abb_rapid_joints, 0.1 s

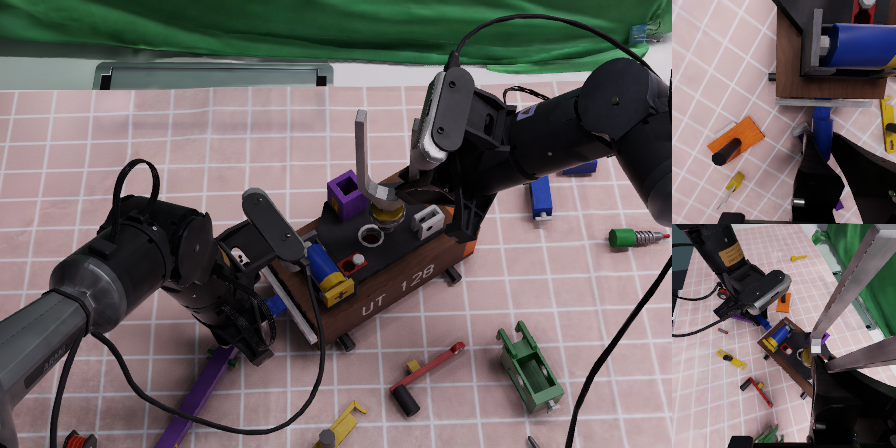R joints 12 116 -101 43 64 -80, 431 -44 178, 14 67 -73, 98 -19 1, 14. L joints -25 105 -71 -11 47 36, 346 112 62, 14 -21 -97, -82 -58 1, 21. Camera -1 14 861, 49 1 -87, 3 -100 0
T_ROB_R: MoveAbsJ [12.4,115.9,-100.6,43.3,64.1,-79.9], vmax, fine, tool0;
T_ROB_R: g_MoveTo 13.8;
T_ROB_L: MoveAbsJ [-24.7,105.2,-70.8,-10.5,47.1,35.5], vmax, fine, tool0;
T_ROB_L: g_MoveTo 21.0;

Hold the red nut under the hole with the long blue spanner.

T_ROB_R: MoveAbsJ [12.6,118.5,-103.3,45.2,65.8,-82.3], vmax, fine, tool0;
T_ROB_R: g_MoveTo 0.0;
T_ROB_L: g_MoveTo 0.0;
